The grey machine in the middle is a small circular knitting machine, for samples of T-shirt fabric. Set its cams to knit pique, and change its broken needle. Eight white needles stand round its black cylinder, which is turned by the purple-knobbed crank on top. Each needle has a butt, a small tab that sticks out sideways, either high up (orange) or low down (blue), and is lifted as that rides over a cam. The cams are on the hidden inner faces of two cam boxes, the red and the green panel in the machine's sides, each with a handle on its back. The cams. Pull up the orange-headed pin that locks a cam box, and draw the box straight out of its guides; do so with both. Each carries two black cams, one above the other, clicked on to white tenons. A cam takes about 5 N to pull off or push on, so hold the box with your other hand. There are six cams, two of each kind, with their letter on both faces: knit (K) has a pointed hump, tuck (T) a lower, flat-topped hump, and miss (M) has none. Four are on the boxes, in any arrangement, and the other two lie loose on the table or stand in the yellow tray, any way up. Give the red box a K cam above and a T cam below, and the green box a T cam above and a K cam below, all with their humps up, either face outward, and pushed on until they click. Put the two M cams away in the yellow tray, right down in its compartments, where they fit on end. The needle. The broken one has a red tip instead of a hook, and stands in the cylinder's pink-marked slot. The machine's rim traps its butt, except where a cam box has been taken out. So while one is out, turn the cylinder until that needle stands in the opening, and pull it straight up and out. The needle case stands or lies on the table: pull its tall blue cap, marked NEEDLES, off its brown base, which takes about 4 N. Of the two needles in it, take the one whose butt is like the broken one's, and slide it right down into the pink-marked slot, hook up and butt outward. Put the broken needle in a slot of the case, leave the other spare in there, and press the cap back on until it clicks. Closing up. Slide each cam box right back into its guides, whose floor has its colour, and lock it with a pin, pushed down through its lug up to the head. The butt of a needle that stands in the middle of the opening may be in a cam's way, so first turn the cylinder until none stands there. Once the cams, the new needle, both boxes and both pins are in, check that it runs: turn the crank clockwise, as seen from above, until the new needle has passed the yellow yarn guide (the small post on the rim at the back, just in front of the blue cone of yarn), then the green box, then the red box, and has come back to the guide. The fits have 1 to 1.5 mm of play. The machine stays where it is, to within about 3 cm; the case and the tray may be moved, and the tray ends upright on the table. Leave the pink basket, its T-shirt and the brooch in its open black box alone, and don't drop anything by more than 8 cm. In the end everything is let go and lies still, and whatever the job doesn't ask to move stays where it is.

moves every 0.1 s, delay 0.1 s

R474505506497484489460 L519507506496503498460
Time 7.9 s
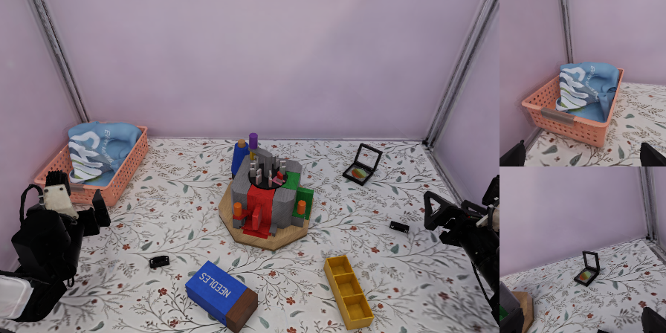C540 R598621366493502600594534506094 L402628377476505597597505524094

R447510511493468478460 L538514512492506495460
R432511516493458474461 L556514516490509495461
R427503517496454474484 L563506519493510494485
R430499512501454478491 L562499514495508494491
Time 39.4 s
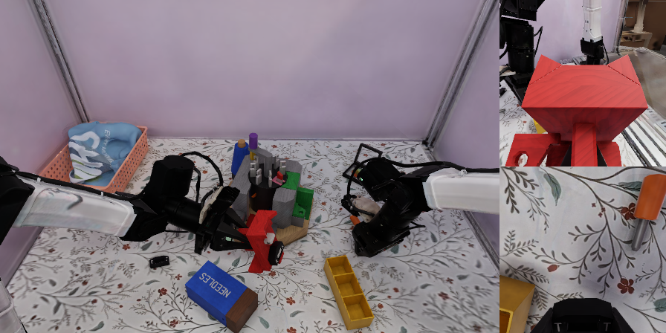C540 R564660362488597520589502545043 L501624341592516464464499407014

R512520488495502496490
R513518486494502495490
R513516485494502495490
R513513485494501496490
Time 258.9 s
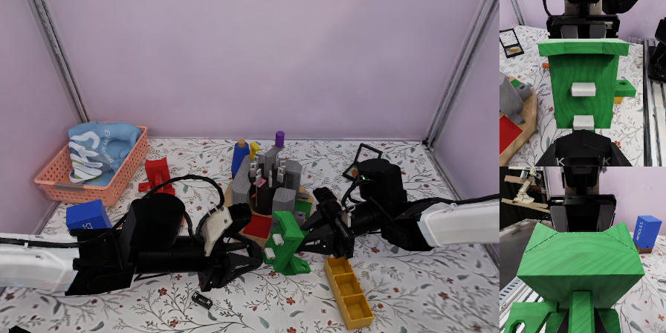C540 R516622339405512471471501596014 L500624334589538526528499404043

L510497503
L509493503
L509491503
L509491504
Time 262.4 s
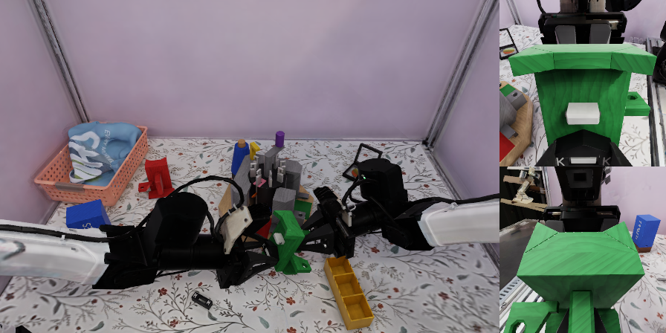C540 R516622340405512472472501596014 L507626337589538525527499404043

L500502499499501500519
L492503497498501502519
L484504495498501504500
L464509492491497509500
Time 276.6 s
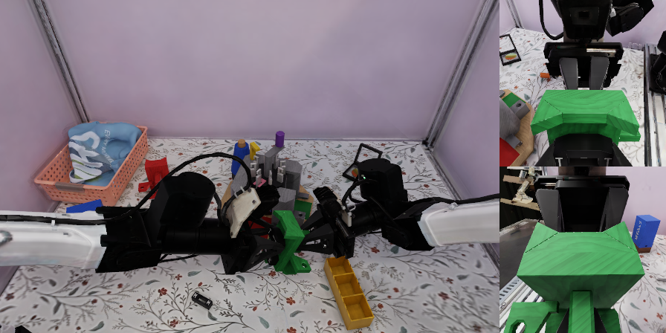C540 R516622340405512472472501596014 L510617338588540525528498404043

L504503501
L502502500
L502502500
L502502500
L502502500
L502502500
L502502499
L502502499
L501502499500500501519
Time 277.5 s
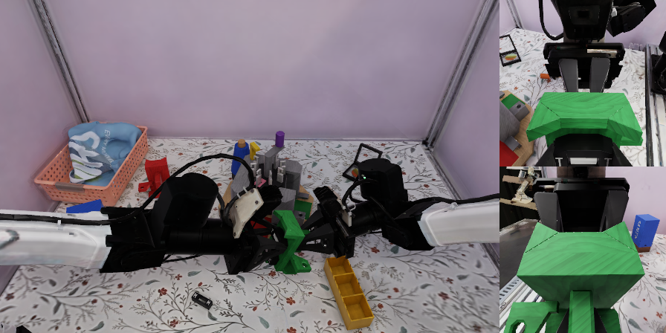C540 R516622340405513472472501596014 L511618338588540525528498404043

L501502499500500500519
L496502498499500501519
L489502498499500502500
L481503495498501504500
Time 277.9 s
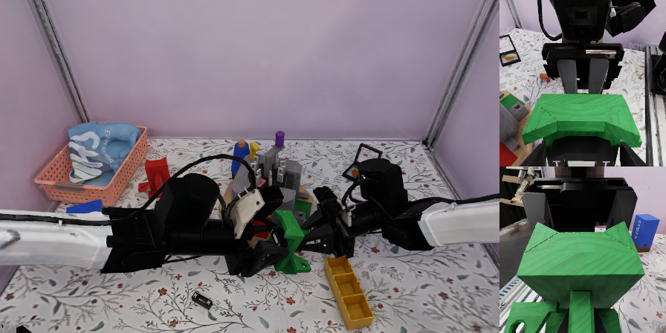C540 R516622340405513472472501596014 L511618338588540525528498404062

L474504491497501505500
R517500505496508491490 L466494489499501503500
R534501510491518481490 L460487490500500500500
R548490522494526479490 L466495493
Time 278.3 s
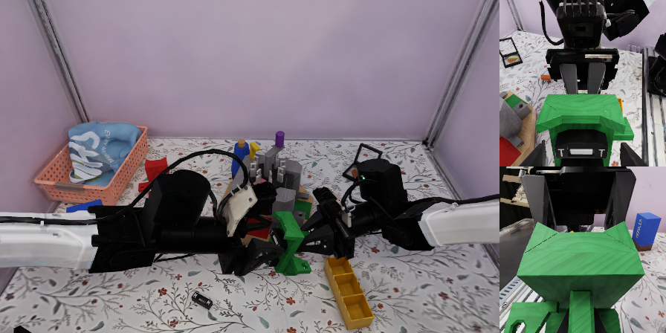C540 R518622340405517475476506597014 L507612336589538525528499404062

R554480534500531480490 L476506496498500503500
R549485550504530482490 L485518497497501506500
R543495562503529483490 L489527497496501508500
R533515569501524484490 L489526498497501507500
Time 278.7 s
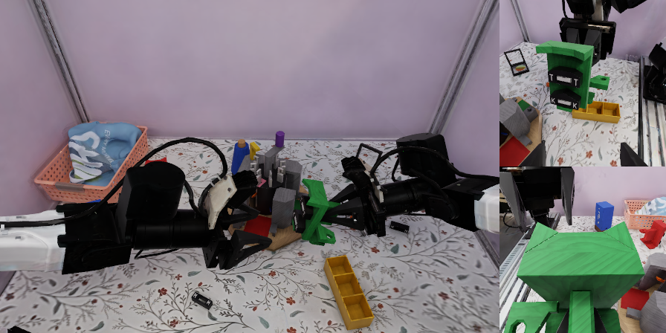C540 R532610353404529506506499600014 L503607335590534527529499404062

R526529571499521485490 L489524498497501507500
R522544568496517486490 L490521498497500506500
R522549565496515486490 L493511499499500504500
R522545561498514489490 L497502499
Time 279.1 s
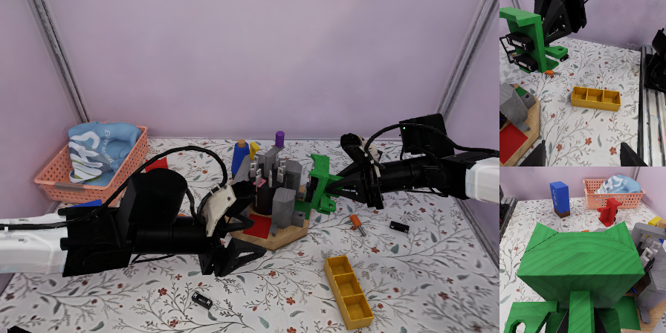C540 R538617371410539520522499598014 L501613335588540525529497404062

R522540558501512491490 L499497500
R517536545502509494490 L499495500
R513534535504506496490 L499495500
R507535519502504497490 L500496500
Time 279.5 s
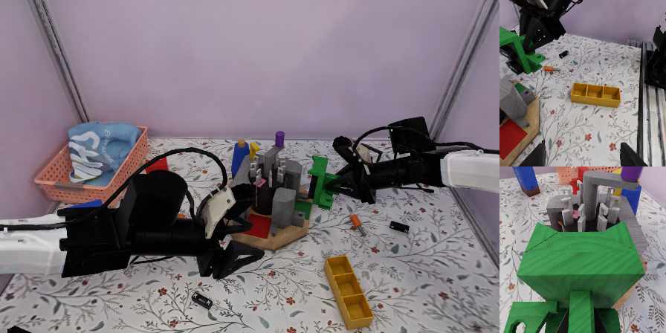C540 R543632387417548528532501595014 L500614335588541525529498404062

R504538508499502498490
R504531502
R505525499498501498490
R505516499
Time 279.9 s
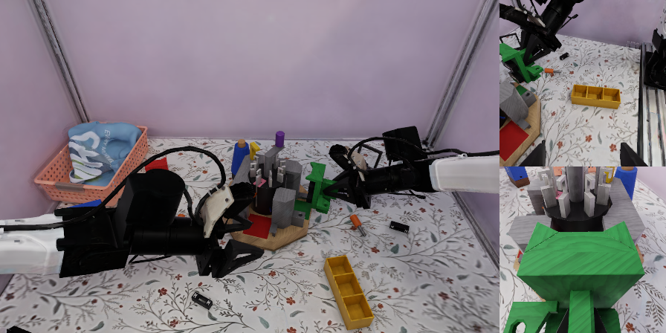C540 R543638389417549528533501594014 L500613335588540525528498404062

R505511500
R505511500
R506512499
R505511499
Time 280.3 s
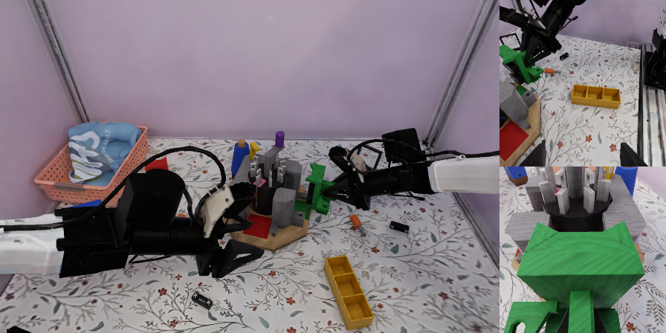C540 R543638389417548529533500594014 L500613335588540525528498404062

R504509499
R503506501
R503502501
hold
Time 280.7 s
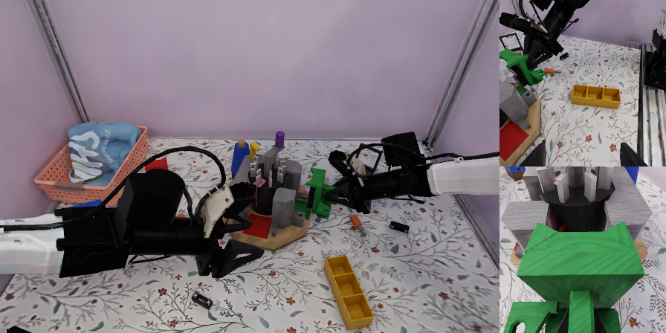C540 R544641389418550529534500594014 L500613335588540525528498404062

hold
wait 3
R498501501
R496504502
R495504503501499501490
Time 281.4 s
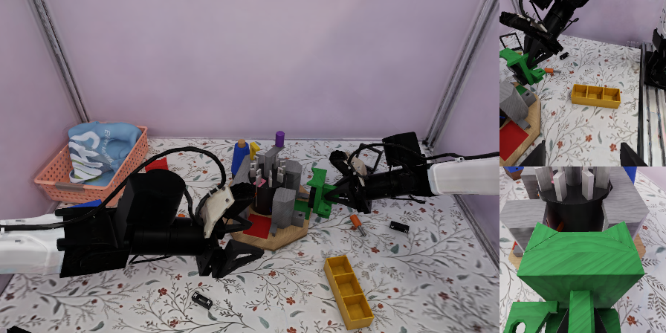C540 R544641389418550529534500594014 L500613335588541525528498404062

R494506503
R494506503
R494505502
R494505501499499500490
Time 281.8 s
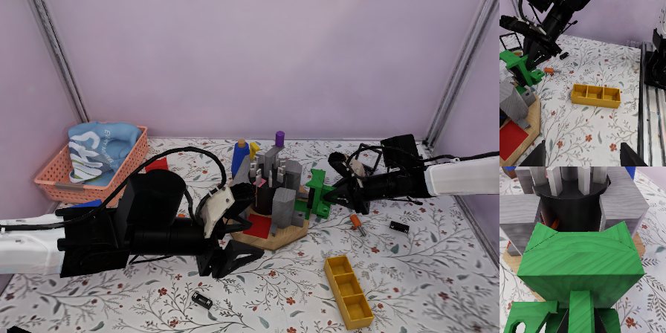C540 R544643390418549530534499594014 L500613335588541525528498404062

R492506499
R492506499498498500490
R489504500
R487503501499497500490
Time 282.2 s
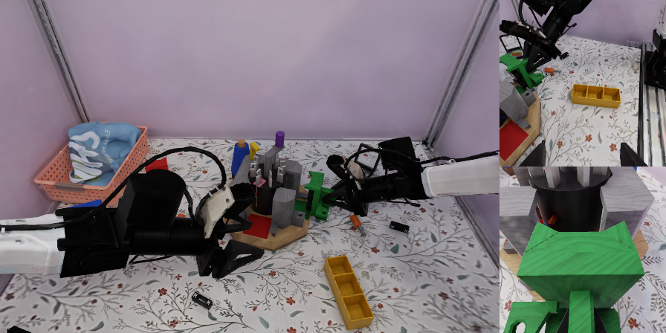C540 R543646390418550528533501594014 L500613335588541525528498404062

R487499502
R486495505
R486495506
R486495507501498501490
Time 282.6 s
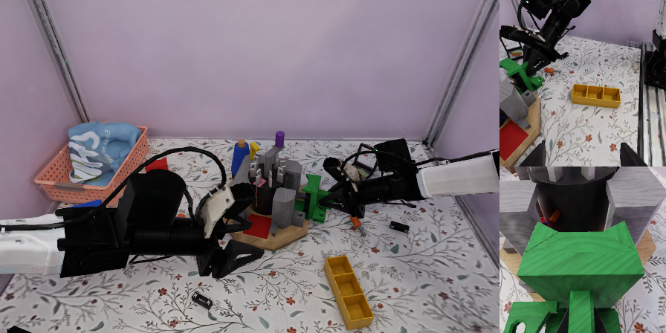C540 R541647390418550527532501595014 L500613335588541525528498404062

R485496507
R485496506
R484496505
R486496504
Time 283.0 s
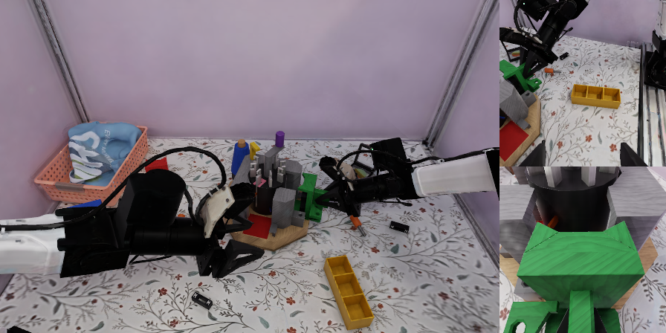C540 R540647391417550526531501595014 L500613335588541525528498404062

R483497504
R480498504
R500500500500500500490
hold
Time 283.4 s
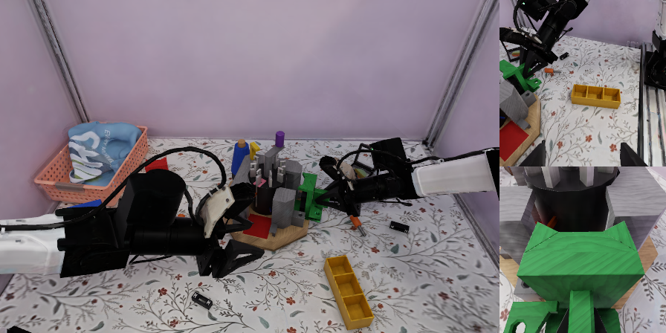C540 R540647391417550527531502595014 L500613335588541525528498404062

hold
R498500499
R496499496
R496498494501499500490
R497498491
R496498489
R496498489
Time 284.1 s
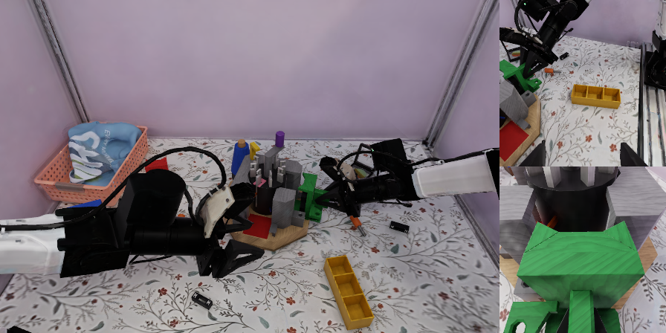C540 R540647391417549528531500595014 L500613335588541525528498404062

R495498489498498499490
R494498489497498499490
R492499491497498499490
R490499493497498499490
